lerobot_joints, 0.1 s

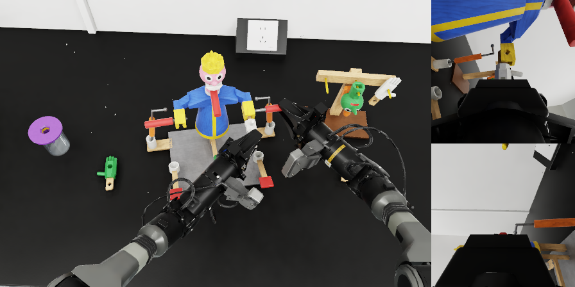R joints -1 127 -84 -55 -53 -50, 579 -170 179, 79 62 5, 4 3 -100, 13. L joints -35 136 -90 12 -46 85, 511 -101 165, 72 -69 9, -14 -1 99, 25. Camera 135 -4 824, 49 -2 -87, -3 -100 1
{"right_j1.pos": -0.6, "right_j2.pos": 127.5, "right_j3.pos": -83.5, "right_j4.pos": -55.4, "right_j5.pos": -52.6, "right_j6.pos": -49.7, "right_grip.pos": 16, "left_j1.pos": -34.7, "left_j2.pos": 136.1, "left_j3.pos": -89.8, "left_j4.pos": 12.4, "left_j5.pos": -45.7, "left_j6.pos": 85.3, "left_grip.pos": 30}

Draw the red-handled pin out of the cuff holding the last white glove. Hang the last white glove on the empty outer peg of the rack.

{"right_j1.pos": -0.6, "right_j2.pos": 127.5, "right_j3.pos": -83.5, "right_j4.pos": -55.5, "right_j5.pos": -52.6, "right_j6.pos": -49.7, "right_grip.pos": 0, "left_j1.pos": -35.6, "left_j2.pos": 137.5, "left_j3.pos": -87.8, "left_j4.pos": 10.4, "left_j5.pos": -48.6, "left_j6.pos": 87.2, "left_grip.pos": 0}
